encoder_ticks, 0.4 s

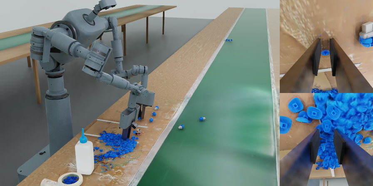R joints 33 72 -23 -79 93 66 67, 385 -224 29, -19 2 -98, -12 -99 0, 26. L joints -145 -97 143 -100 -12 104 -134, 370 73 21, -4 -17 -98, 97 -23 0, 16. Camera 987 -1685 865, -31 89 -34, 94 33 0
2418,2867,1787,1154,3109,2793,2809,26,396,946,3674,912,1916,3234,522,16

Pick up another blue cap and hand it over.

2413,2869,1786,1160,3107,2790,2807,25,396,946,3674,912,1916,3234,522,11
